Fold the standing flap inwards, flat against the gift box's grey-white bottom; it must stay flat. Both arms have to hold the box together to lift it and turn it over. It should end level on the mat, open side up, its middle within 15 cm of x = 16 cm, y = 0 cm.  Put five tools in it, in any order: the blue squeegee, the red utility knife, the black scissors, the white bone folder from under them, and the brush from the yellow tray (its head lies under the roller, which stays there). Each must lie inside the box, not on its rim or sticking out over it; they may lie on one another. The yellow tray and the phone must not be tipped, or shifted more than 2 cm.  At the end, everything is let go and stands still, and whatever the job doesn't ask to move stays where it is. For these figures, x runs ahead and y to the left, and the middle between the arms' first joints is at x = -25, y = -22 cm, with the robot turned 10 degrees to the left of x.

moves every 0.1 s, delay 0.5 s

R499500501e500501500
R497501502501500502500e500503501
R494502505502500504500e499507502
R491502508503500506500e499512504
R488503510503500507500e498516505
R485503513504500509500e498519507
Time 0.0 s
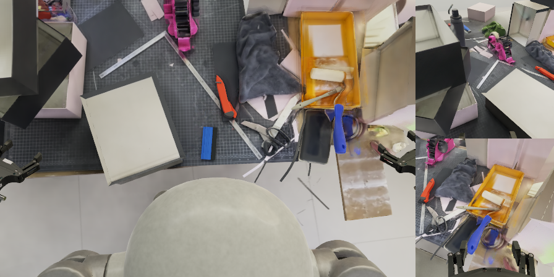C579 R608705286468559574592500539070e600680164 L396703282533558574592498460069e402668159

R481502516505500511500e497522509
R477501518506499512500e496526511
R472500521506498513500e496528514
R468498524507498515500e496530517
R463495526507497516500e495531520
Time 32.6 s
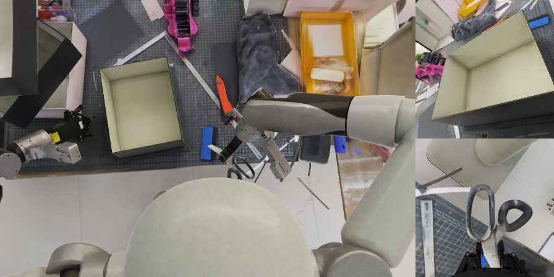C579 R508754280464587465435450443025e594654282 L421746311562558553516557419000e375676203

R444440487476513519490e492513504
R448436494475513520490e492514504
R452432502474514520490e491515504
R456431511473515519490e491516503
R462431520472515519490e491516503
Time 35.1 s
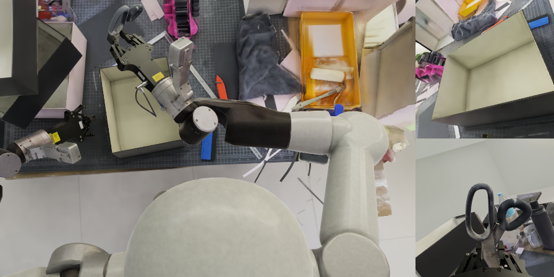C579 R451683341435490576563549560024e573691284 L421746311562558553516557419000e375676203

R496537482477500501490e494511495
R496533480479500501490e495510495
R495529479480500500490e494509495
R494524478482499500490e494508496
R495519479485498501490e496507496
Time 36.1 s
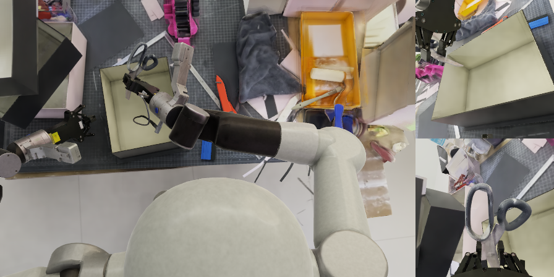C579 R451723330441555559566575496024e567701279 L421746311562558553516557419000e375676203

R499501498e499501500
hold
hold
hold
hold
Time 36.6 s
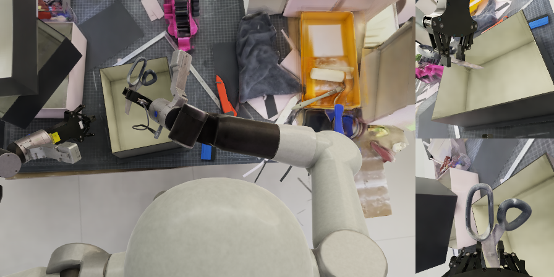C579 R449729323439563548566574486024e566703277 L421746311562558553516557419000e375676203

R498519500497500497490e496501500
R497562500492500493490e489503500
R499595499489500489490e484505499
R505583498491500489490e486504498
R504538498496500495490e492502499
R500508499
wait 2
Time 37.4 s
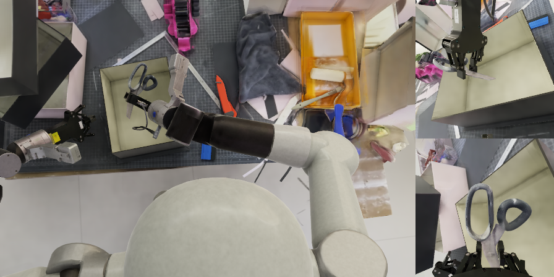C579 R448744323443570543570569481024e564704277 L421746311562558553516557419000e375676203

hold
R500501500500500499530
R500501500500500499530
R500500500500500500526
R501500501500500500508
hold
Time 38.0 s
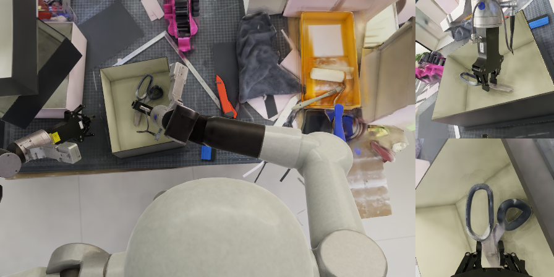C579 R449759322448576539574563477024e561705277 L421746311562558553516557419000e375676203

hold
hold
hold
hold
hold
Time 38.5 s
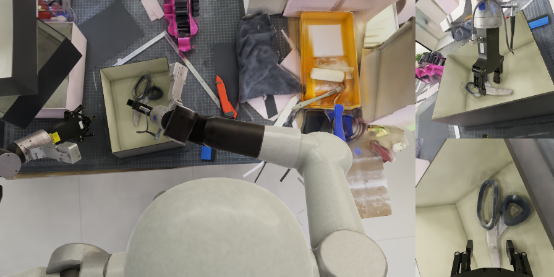C579 R449759322448576539575563477053e561704277 L421746311562558553516557419000e375676203

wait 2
R499485504503499501500e504494504
R497446511510495505500e514478514
R496402513517489508500e526458524
R499380506521486509500e532444525
R502389495521487507500e530445519
R503425490515491504500e521461510
R502468493507496502500e509482504
R500493498
hold
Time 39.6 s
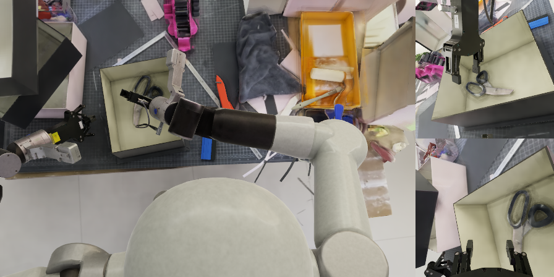C579 R448734325438566543571570494053e567695282 L421746311562558553516557419000e375676203

hold
hold
R499499500e500499500
R499496503504499500500e501498500
R499492508508497501500e503496500
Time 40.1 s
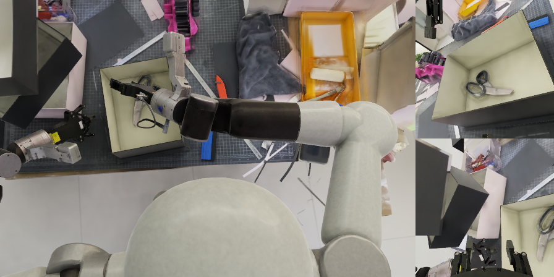C579 R449709323430554546566574513053e575681287 L421746311562558553516557419000e375676203

R500488512512496501500e506494500
R502485516515496500500e508491500
R501482515518494500500e509489500
R501479514521492500500e511488500
R502479512523490499500e512487499
R503481507525488497500e513485498
R504485502526486495500e514484498
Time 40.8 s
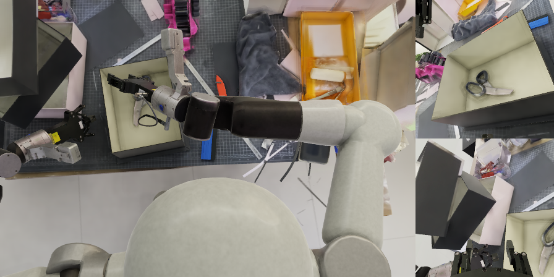C579 R448704326426545550563572529053e577679287 L421746311562558553516557419000e375676203

R505491496526484493500e515483497
R508498492525483491500e516483496
R512507488524482488500e516482495
R517517485523480485500e517482494
R523528484522480481500e517482493
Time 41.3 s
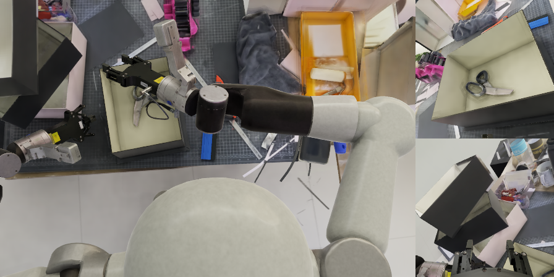C579 R447694330417526549554554565053e582673287 L421746311562558553516557419000e375676203

R531537486520480479500e517482492
R540544487517481477500e517482491
R551550492514483474500e517482489
R560552495512484472500e517483489
R568551499510486471500e516485488
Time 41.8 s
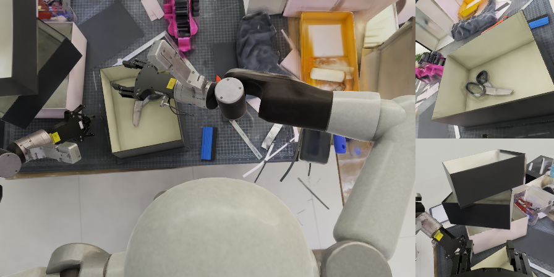C579 R453699321407527525527503596053e590664284 L421746311562558553516557419000e375676203

R576549503507488470500e515486488
R582544505505490470500e515486487
R586537507504493471500e514487487
R587530507503496472500e514489486
R586524507502498473500e513490487
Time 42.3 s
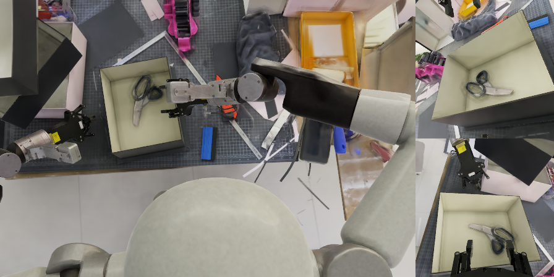C579 R476722315420560507491476597053e597656280 L421746311562558553516557419000e375676203

R582517505500499475500e511491488
R577511504500501478500e510492488
R570506503500502480500e510494489
R561502501499502482500e508495490
R550499500499502486500e506496492
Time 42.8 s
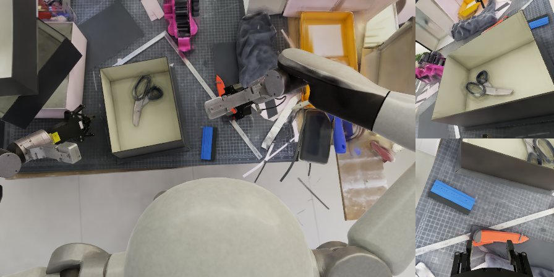C579 R519743318461592504463481591053e604650274 L421746311562558553516557419000e375676203

R541498501500503489500e506497493
R530498500500502492500e504498495
R517499500500501495500e502499497
R507499501e501500499
R502500501
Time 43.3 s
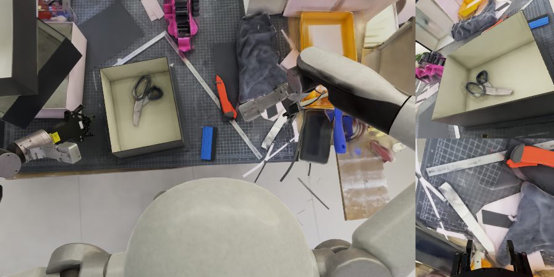C579 R554747319498600503459496591053e609647269 L421746311562558553516557419000e375676203

hold
hold
hold
R500511501e498502503
R500531501e491505511
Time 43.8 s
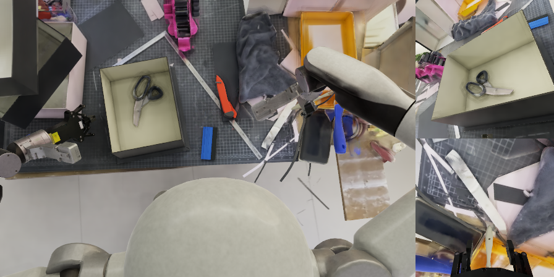C579 R565747320508600503461500592053e610646268 L421746311562558553516557419000e375676203

R501537498499499500500e489505513
R502522496e493503508
R501506498
hold
hold
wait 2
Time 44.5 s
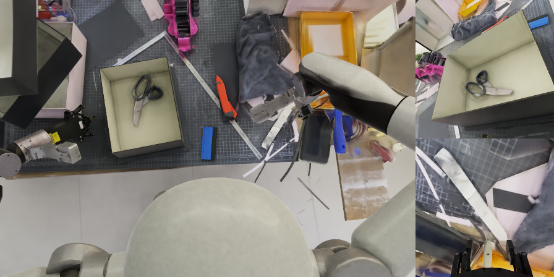C579 R565756320508600504460500592053e608648271 L421746311562558553516557419000e375676203

R499500500500500500460
R499500500500500500460
R500500500500500500460
R500500500500500500477
R500500500500500500487
R500500500500500500487
R500500500500500500487
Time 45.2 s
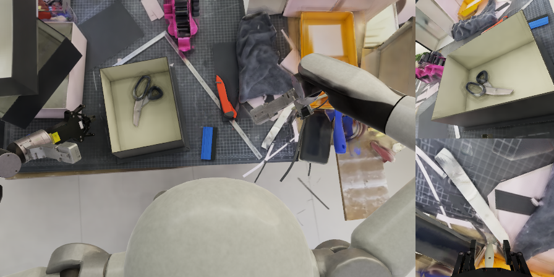C579 R565757320508600503460500592033e607648271 L421746311562558553516557419000e375676203

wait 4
R500498500
R500495500
R500496500
Re504506497
Re504506497
hold
hold
hold
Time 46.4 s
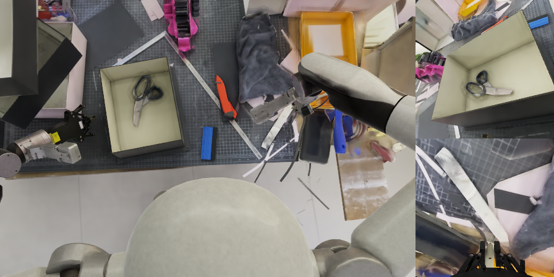C579 R565756320508600504460500592014e607648271 L421746311562558553516557419000e375676203

R491491496500499498490e501502500
R476473490501499496490e501505501
R470468489503500497490e500505501
R481482494e500503500
R495496497
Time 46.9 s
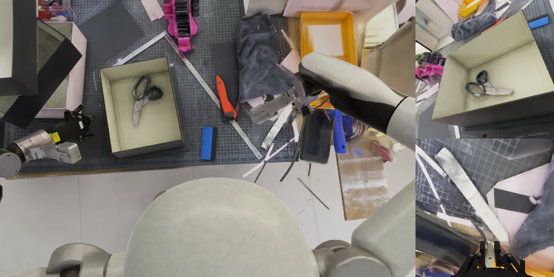C579 R565756320508600504460500592014e608649271 L421746311562558553516557419000e375676203

hold
hold
hold
hold
hold
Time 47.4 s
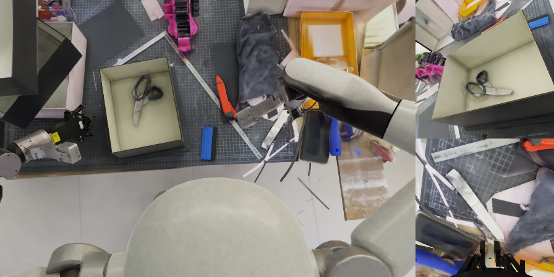C579 R557747317512599506460499592014e608650271 L421746311562558553516557419000e375676203

hold
R488498505501496501490e495501505
R456493514503485506490e486503515
R412486520506471512490e473507526
R374478514509461518490e462512533
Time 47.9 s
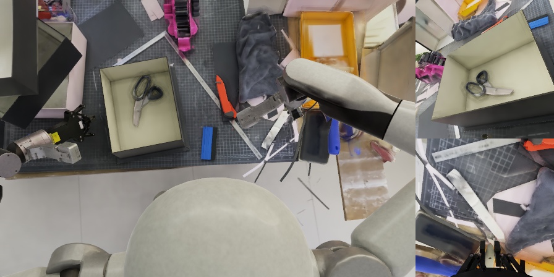C579 R557747316512599506460499592014e607650271 L421746311562558553516557419000e375676203

R349469495509456523490e454517534
R345460473507456526490e450521531
R359454457504460526490e452522525
R390457454502469523490e460520517
R433470467501481515490e474514509
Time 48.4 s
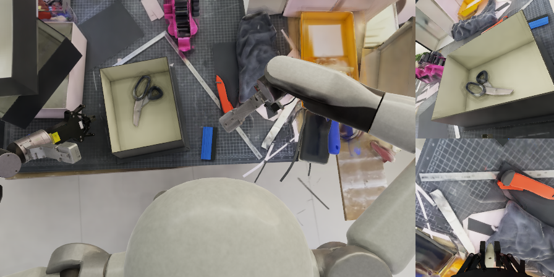C579 R533742321497599514437488576014e601652277 L421746311562558553516557419000e375676203

R473488485500492506490e488506504
R493497497
hold
hold
hold
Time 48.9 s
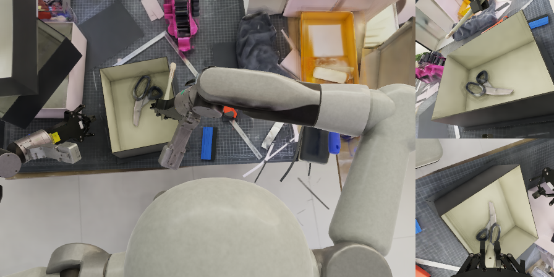C579 R468722305450587505416451522014e580661288 L421746311562558553516557419000e375676203

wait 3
R495507503501499501490e496506501
R481526509502497504490e486521503
R466551511502493506490e474540502
R459573501501489506490e466553499
R460581487500488505490e464557493
R468574476499489504490e469550489
R480550477498492502490e480533490
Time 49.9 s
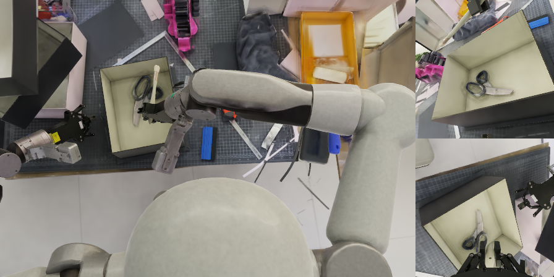C579 R462722304445584503418446516014e576665289 L421746311562558553516557419000e375676203

R493523487498497500490e491515495
R498505497
hold
hold
hold
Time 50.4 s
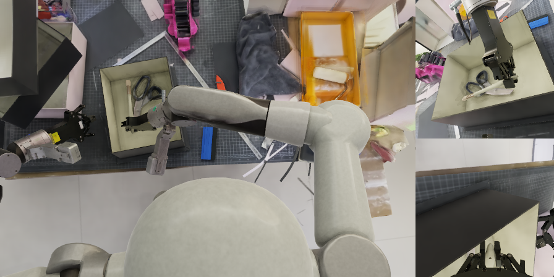C579 R444753302437578495422437500014e562686287 L421746311562558553516557419000e375676203

R500501500500500500525
R500501500500500500525
R500500500500500500521
R500500500500500500506
hold
hold
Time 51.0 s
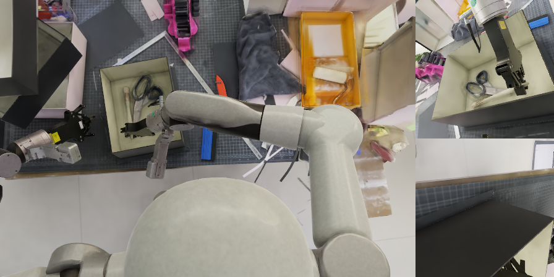C579 R443757300438578493422437499016e560689286 L421746311562558553516557419000e375676203

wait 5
R503495502e504495502
R512481506502501501500e514481506
R525465511504502500500e528461510
R537453513505504499500e538445509
R544447510505506499500e543436504
R549449504504507498500e545435495
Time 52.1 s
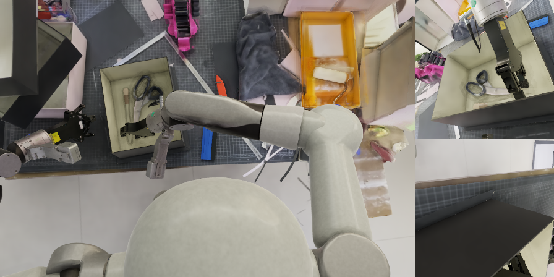C579 R443757300438578493422437500038e561687286 L421746311562558553516557419000e375676203

R547455499503507498500e541441488
R538465496502507499500e533453486
R525478497501505499500e521471489
R511490499e509488494
R504498500
